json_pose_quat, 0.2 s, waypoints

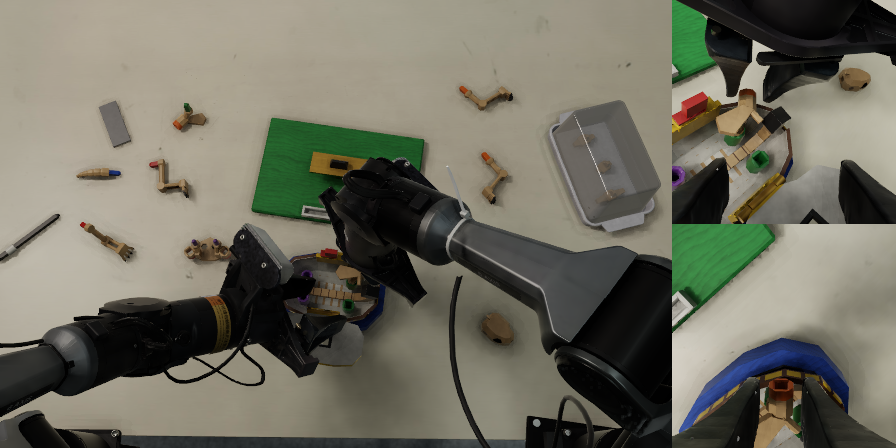R 233 -39 73, 1 -2 -100, -77 -64 0, 24. L 172 22 109, 26 -75 -61, -76 -55 35, 59. Camera 7 -7 865, 33 1 -94, 0 -100 -1
{"right": {"position": [0.233, -0.039, 0.073], "rotation": [0.005, 0.904, -0.427, 0.009], "gripper": 0.024}, "left": {"position": [0.172, 0.022, 0.109], "rotation": [0.330, 0.830, -0.339, 0.293], "gripper": 0.059}}

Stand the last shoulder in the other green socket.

{"right": {"position": [0.233, -0.039, 0.097], "rotation": [0.005, 0.905, -0.425, 0.008], "gripper": 0.025}, "left": {"rotation": [0.330, 0.830, -0.340, 0.294], "gripper": 0.060}}
